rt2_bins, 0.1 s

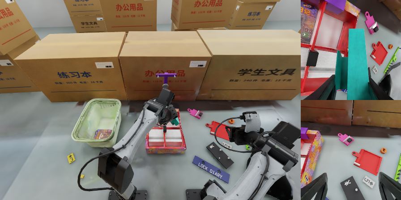R 227 -317 300, 82 0 -57, 4 -100 5, 72. L 336 -41 239, 38 -44 -81, 21 -81 54, 40. Camera -71 69 822, 68 1 -73, -1 -100 -2

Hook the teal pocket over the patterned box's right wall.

0 131 133 129 124 120 140 74 128 131 133 116 134 129 181
